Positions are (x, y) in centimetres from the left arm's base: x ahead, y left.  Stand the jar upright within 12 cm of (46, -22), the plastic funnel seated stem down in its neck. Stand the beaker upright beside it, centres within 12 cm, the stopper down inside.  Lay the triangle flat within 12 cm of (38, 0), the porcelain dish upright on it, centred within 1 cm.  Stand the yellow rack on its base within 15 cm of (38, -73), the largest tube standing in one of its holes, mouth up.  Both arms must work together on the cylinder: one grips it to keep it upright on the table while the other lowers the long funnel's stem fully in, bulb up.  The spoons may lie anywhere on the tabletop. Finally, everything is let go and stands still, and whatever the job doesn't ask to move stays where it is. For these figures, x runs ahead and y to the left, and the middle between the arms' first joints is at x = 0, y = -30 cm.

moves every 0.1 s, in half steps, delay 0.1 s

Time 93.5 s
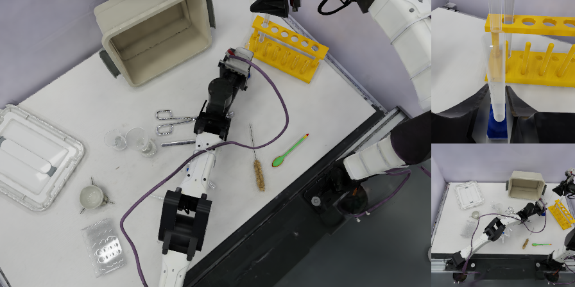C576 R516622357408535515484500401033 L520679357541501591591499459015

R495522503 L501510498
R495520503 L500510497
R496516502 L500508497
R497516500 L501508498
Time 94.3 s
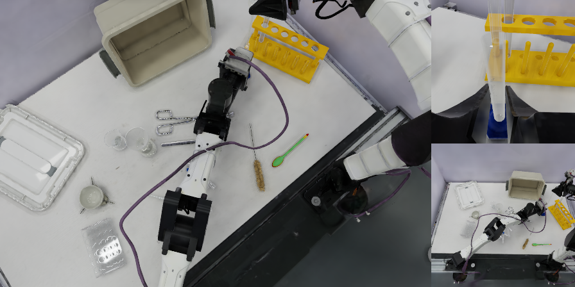C576 R516624357407534515484499401033 L520679357541501591591499459015

R499516502 L500506500
R499512502 L500504500
L500504500
L500504500
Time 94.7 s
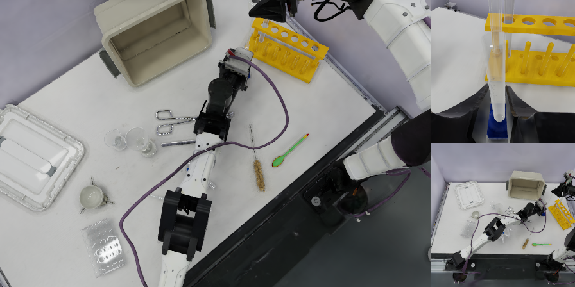C576 R516626357408535516483499401033 L520679357541501591591499459015

L500504500
L500504500
L500504500
L500504500
L500504500
L500504500
hold
L500504500
R498504506503498500490 L500504500
R498512509506498502490
R497534510507498504490
R495552509507500504490
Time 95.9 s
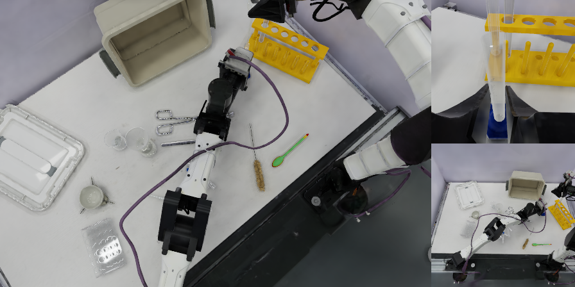C576 R516628358408535515484500401033 L520679357541501591591499459015

R498570506507500504490
R498564506507500504490
R499558507512500505490
R498554509512500505490
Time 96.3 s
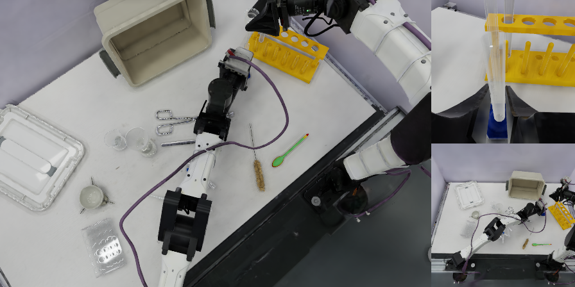C576 R516640358408536514484498401033 L520679357541501591591499459015

R498560506510500503490
R499562504507500504490
R499558504
R500554503503500503490
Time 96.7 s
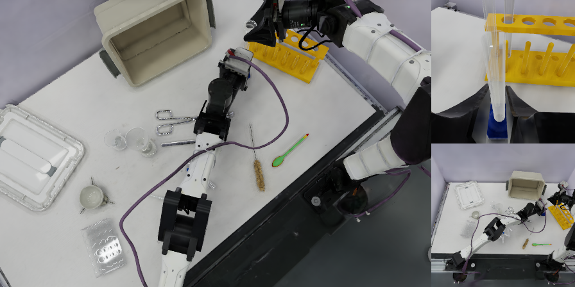C576 R515650358408535515484499401033 L520679357541501591591499459015

R502542501502500501490
R501532498500500500490
R501520498
R501514498
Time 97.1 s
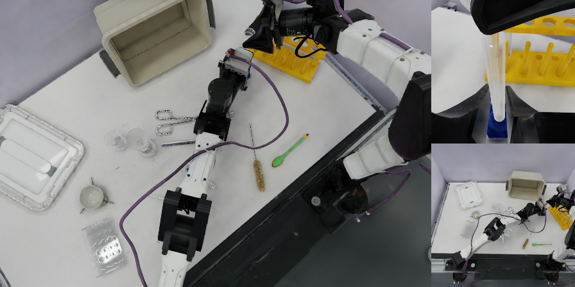C576 R515656358408535514484498401033 L520679357541501591591499459015

R503512500
R503512500
R503510500
R503506500
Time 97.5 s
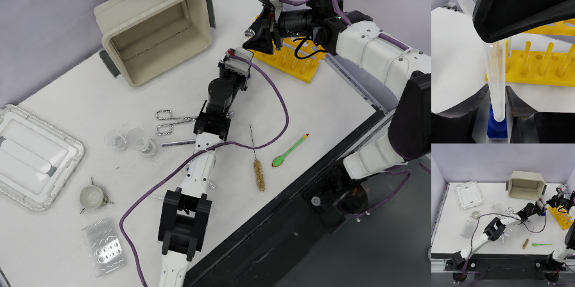C576 R515657358408535514484499401033 L520679357541501591591499459015

hold
hold
hold
R501500498500500500529
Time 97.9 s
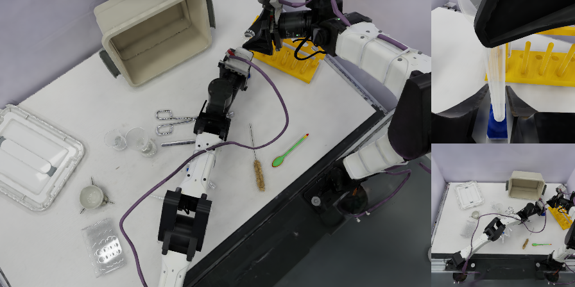C576 R515657358408535515484499401033 L520679357541501591591499459015

R501500498500500500529
R501500498500500500525
hold
hold
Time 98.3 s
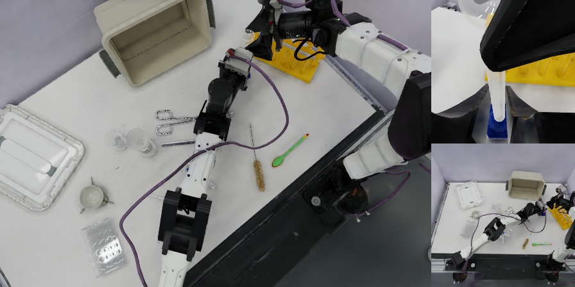C576 R515657357408535514484499401061 L520679357541501591591499459015

hold
hold
L500502500499500502540
L500502500499500502540
L502498501502500501534
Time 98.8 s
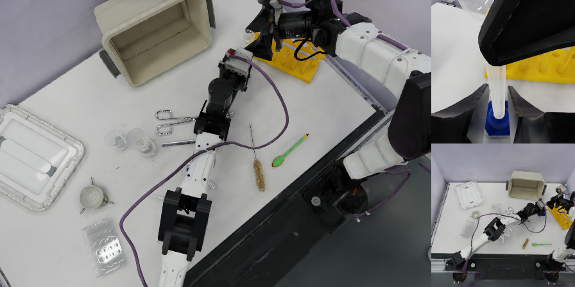C576 R515657357408535514484499401061 L519687356541509591591498459052

L502446507515500497500
L503402513526500493500
L501396514528500495500
L504398514528500495500
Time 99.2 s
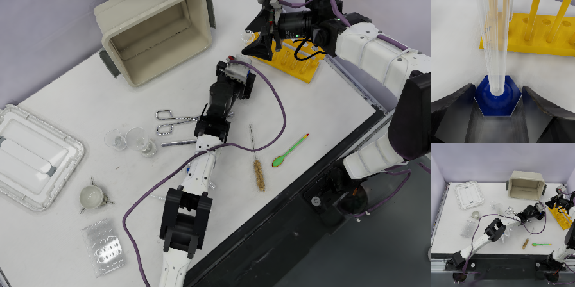C576 R515657357408535514484499401061 L519693355540514590591497460054

R513476497502498501500 L496372507535500492500
R526454493505496504500 L489350501540500492500
R541430485 L473372473535500492500
R552402481505496504500 L467406446528500495500
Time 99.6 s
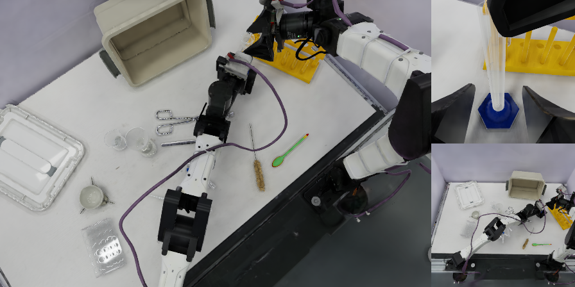C576 R518657357408536514484498401061 L519681355541502591591499459054

R547396487503498503500 L462464427511500499500
R539408491 L460498423503500500500
R523444488 L467528439494500501500
R513474485493496499500 L475546456490500502500
